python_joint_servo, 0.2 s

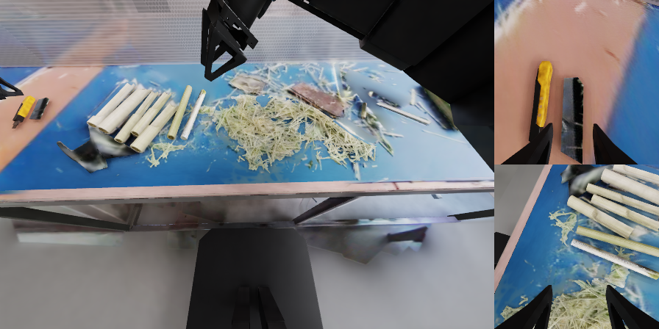R joints -87 14 74 -81 -97 40 67, 519 102 169, -19 64 -75, 96 29 1, 52. L joints 51 -77 -43 65 78 9 -52, 585 692 77, 62 27 -74, 41 -91 1, 38. Torso joints 140. Base. Camera 219 26 305, 50 0 -86, 0 -100 -1
right.servo_j([-1.524, 0.247, 1.293, -1.412, -1.686, 0.692, 1.169])
right.gripper.move(0.052)
left.servo_j([0.895, -1.338, -0.746, 1.139, 1.364, 0.154, -0.912])
left.gripper.move(0.038)
torso.move(0.140)
base.move(0.000, 0.000, 0.000)

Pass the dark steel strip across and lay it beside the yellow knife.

left.servo_j([0.895, -1.343, -0.743, 1.144, 1.360, 0.154, -0.912])
